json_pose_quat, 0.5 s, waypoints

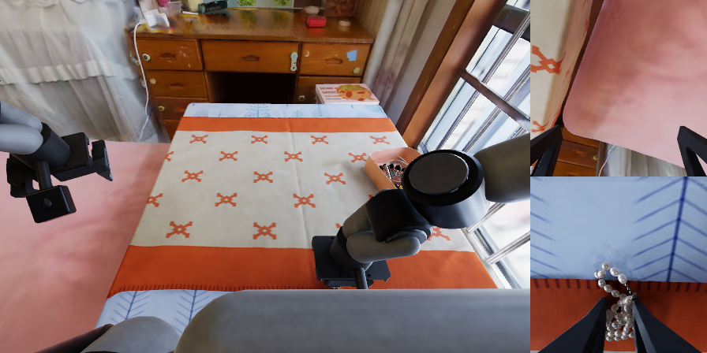R 220 -65 14, 0 0 -100, 1 100 0, 20. L 361 400 106, 23 10 -97, -43 90 -1, 89. Base. Camera 65 61 438, 69 -1 -73, -1 -100 0
{"right": {"position": [0.220, -0.065, 0.014], "rotation": [0.000, 0.003, 1.000, 0.002], "gripper": 0.020}, "left": {"position": [0.361, 0.400, 0.106], "rotation": [0.123, -0.220, 0.968, 0.024], "gripper": 0.089}, "base": [0.000, 0.000, 0.000]}

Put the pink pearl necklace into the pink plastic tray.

{"right": {"position": [0.218, -0.066, 0.026], "rotation": [-0.002, 0.006, 1.000, 0.002], "gripper": 0.002}, "left": {"rotation": [0.124, -0.219, 0.967, 0.023]}}
